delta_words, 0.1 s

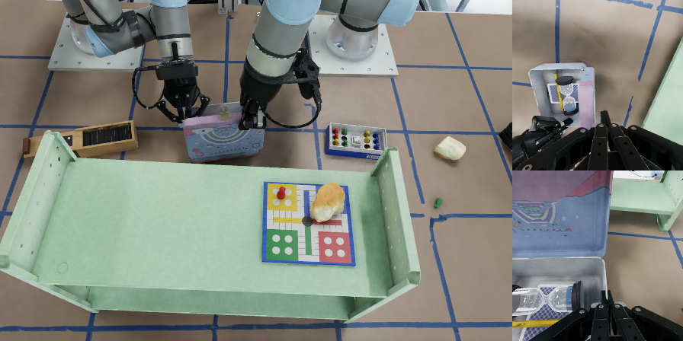R -131 760 528, 12 71 -70, -98 0 -17, 3. L 5 625 457, -21 98 -4, 17 0 -99, 1. Camera 807, 4 87 49, 100 -5 0

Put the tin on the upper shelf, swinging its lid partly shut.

R right 0 tipaway 0 close 3 L left 9 down 1 away 52 tipaway 0 close 1
